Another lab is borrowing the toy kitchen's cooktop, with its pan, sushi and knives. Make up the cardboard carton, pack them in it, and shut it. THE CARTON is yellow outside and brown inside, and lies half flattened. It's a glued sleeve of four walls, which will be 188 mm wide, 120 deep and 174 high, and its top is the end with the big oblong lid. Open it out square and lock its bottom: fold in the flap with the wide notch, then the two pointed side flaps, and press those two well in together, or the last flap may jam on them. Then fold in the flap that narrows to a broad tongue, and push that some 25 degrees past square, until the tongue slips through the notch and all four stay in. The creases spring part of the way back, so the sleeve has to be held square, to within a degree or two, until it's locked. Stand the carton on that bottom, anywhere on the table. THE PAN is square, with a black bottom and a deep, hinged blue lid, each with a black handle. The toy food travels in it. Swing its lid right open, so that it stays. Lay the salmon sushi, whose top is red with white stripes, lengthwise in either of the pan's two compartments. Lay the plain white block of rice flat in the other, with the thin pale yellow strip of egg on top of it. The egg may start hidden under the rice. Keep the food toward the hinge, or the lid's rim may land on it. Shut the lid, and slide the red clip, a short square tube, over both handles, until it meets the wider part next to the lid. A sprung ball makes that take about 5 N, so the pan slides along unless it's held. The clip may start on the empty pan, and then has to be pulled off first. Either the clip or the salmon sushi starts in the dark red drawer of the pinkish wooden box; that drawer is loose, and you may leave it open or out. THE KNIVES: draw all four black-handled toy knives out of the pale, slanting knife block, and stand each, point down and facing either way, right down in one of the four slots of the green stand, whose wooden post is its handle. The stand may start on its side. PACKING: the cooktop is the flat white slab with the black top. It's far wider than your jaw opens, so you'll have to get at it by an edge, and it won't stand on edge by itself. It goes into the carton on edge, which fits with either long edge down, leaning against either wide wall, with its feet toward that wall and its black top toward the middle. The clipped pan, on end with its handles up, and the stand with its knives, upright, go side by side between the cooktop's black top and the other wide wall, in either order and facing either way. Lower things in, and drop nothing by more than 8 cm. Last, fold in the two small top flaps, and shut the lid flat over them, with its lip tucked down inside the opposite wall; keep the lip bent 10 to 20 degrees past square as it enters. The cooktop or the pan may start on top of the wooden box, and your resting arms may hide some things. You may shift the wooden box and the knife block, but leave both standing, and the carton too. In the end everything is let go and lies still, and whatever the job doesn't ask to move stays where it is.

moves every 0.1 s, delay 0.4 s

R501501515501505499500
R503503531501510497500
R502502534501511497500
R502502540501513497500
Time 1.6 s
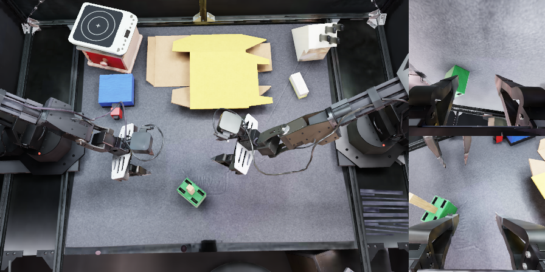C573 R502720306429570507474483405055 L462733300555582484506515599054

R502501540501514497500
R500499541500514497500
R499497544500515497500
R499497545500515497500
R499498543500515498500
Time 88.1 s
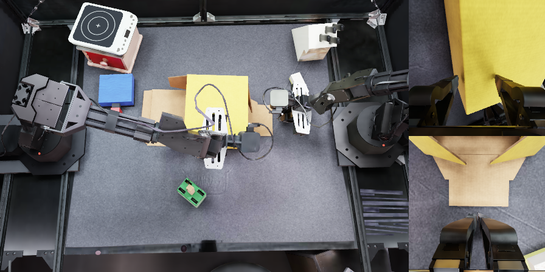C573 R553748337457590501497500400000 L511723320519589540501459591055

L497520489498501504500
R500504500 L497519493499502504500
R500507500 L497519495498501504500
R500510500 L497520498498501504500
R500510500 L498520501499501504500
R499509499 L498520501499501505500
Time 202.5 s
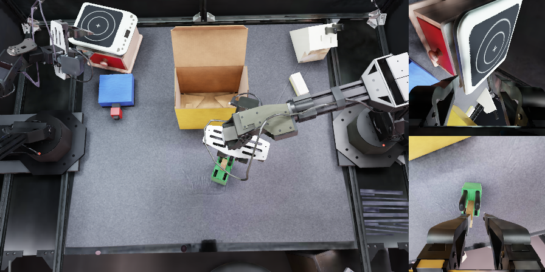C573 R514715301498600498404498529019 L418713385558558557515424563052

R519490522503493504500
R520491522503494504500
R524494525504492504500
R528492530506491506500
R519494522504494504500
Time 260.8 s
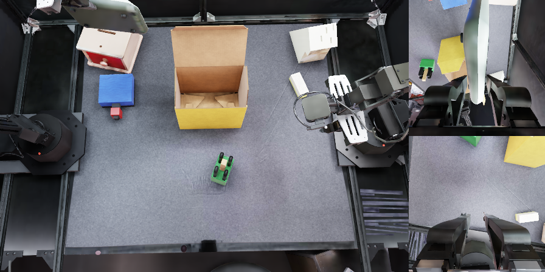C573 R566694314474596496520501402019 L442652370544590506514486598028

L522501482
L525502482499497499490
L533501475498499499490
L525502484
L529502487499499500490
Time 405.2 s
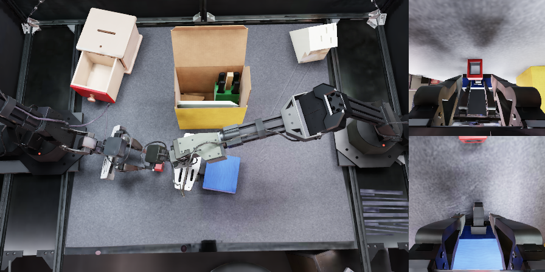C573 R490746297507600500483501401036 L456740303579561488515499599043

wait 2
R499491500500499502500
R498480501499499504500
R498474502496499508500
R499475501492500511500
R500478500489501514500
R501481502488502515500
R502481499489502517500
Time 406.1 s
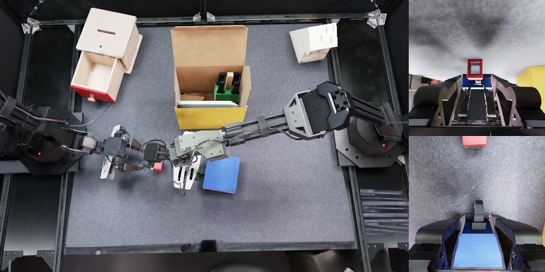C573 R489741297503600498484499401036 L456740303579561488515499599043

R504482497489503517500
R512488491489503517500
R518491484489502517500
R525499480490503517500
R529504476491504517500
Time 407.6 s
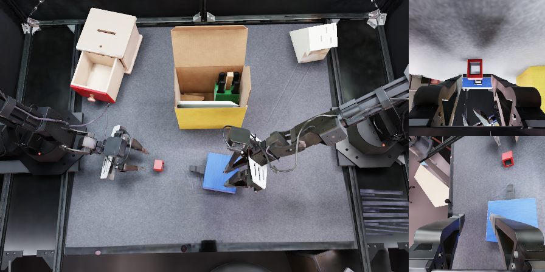C573 R510719286426561473494454411039 L456740303579561488515499599043

R513538506516504499500
R510537505516504498500
R508536505517503498500
R508533503516502498500
R505528502513501498500
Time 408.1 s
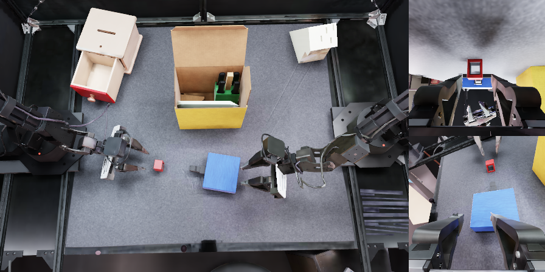C573 R520726289414550494490470405040 L456740303579561488515499599043

R505526502511501498500
R505524502510501497500
R505523501509500497500
R504521500509500497500
R505522501509500497500
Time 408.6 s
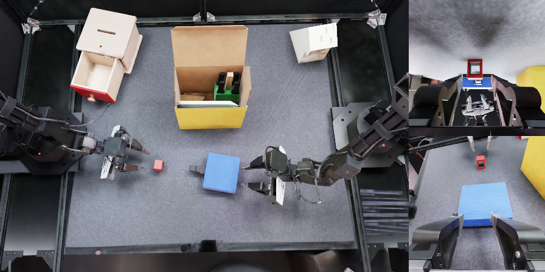C573 R521734291413549507485486402040 L456740303579561488515499599043

R506522501509500497500
R506518501507499498500
R506515501505498497500
R505513502504499497500
R505514501503499497500
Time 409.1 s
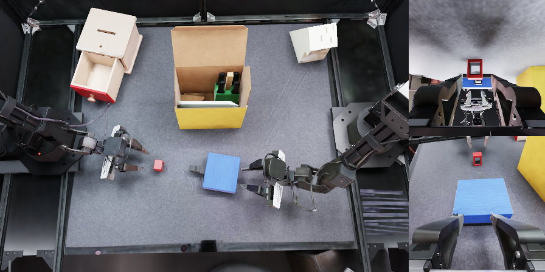C573 R521739291413548513482495402040 L456740303579561488515499599043

R506514502503499497500
R506513501504499497500
R505510502503499498500
R503506501
R503504501
R503503501
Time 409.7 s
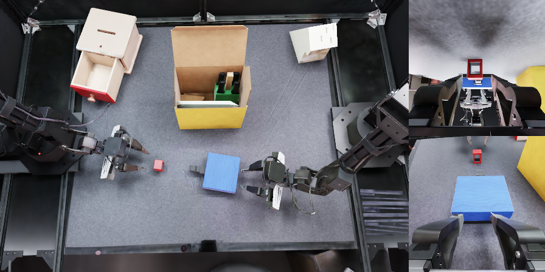C573 R521741291413548514483498402040 L456740303579561488515499599043

R502502501
R502501501
hold
hold
hold
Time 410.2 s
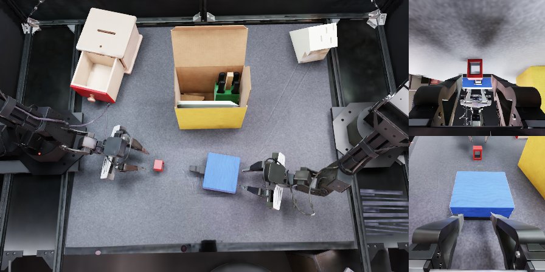C573 R522743291414548515484501401040 L456740303579561488515499599043

hold
L505502498500498500500
L510505496500495500500
L515505493500496499500
L516505493500497499500
L513503495
L511502496
L510502496
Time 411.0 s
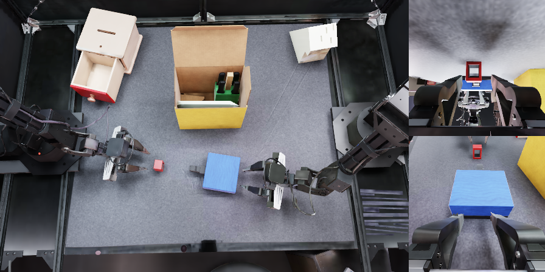C573 R522743291414549515484501401040 L457742303578561491512499599043

L510503497
L510502497
L509502499
L508501499
L507500500
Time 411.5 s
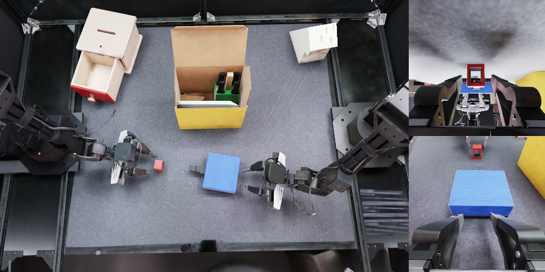C573 R522743291414549515484501401040 L462744302579561493511498599043

L505498499
L504497500
L504497499
L503497500499499499460
L503497499499499499460
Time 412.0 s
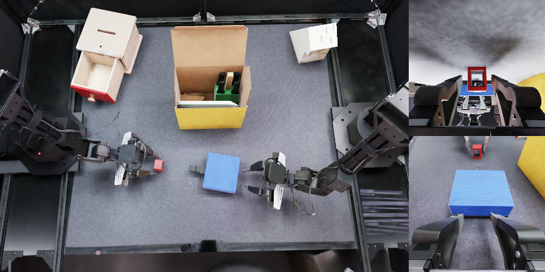C573 R522743291414549515484501401040 L464746301579561492511498599043

L503497499499499499472
L501498500500499499473
L501499500500500499473
L501499499500500499473
L500499499
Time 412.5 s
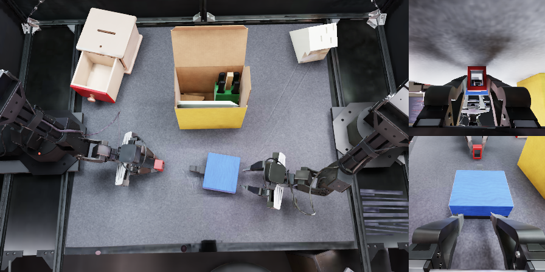C573 R522743291414549515484501401040 L464745301579561493510498599027

hold
hold
L500499499
L499499499
hold
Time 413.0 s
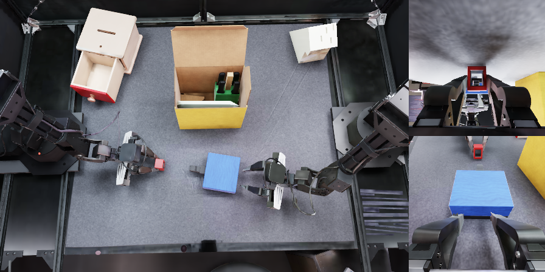C573 R522743291414549515484501401040 L465745302579560494509499600027

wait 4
L506497500
L512493499500501500490
L520494499500502500490
L525496500
L525499501499501500490
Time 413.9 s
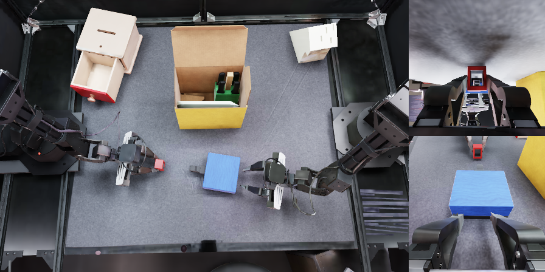C573 R522743291414549515484501401040 L465745301579560493510499600027

L521502500
L518502501499501500490
L511502501
L510502502
L510502502
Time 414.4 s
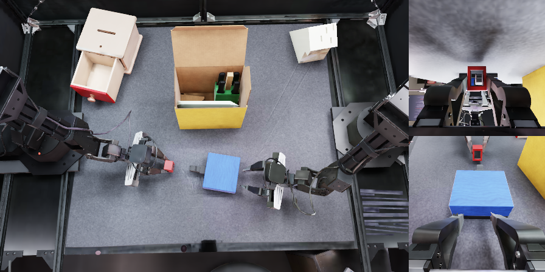C573 R522743291414549515484501401040 L473743300579560490513498599027

L511502501
L510502502
L510502502499499501490
L510501503
L507502504
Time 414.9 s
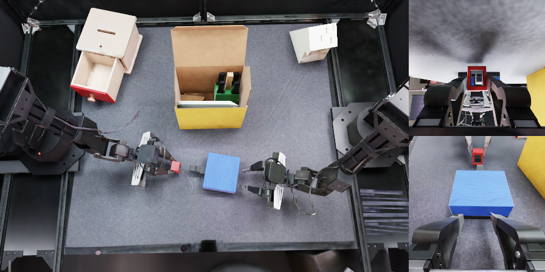C573 R522743291414549515484501401040 L477743299579560489516498599027

L504502503
L503501503
L503501502
L502501503
L502501503
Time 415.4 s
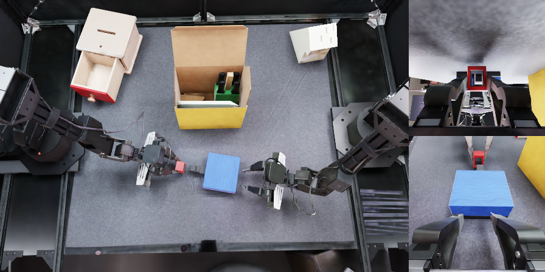C573 R522743291414549515484501401040 L480743299579560488516498599027

L502501503
hold
hold
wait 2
R499504501 L503501499
R497507504 L504505498499501499490
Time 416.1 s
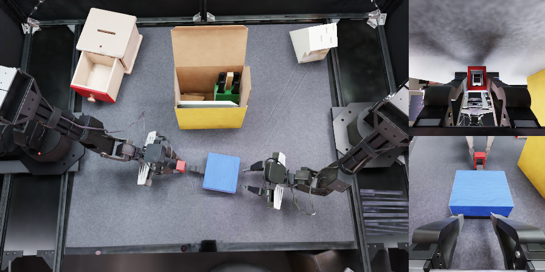C573 R522743291414549515484501401040 L481744300579561489515499599027

R497510504500499500500 L508503498
R496511506 L509503498
R498508505 L509502498
R500505503 L511501498
R500503502 L511500498
R501503502 L511500498
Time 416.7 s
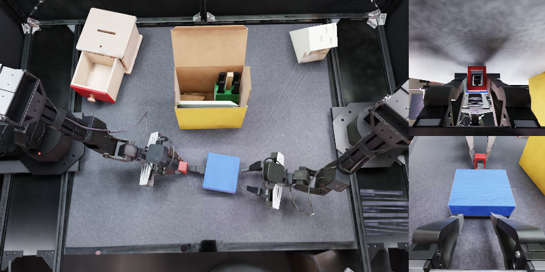C573 R521745291414548514484500401040 L483745299579560488515500599027

R501503501 L511500498
R500503501 L511500498
R500501502 L511500498
L510502498
L506502499
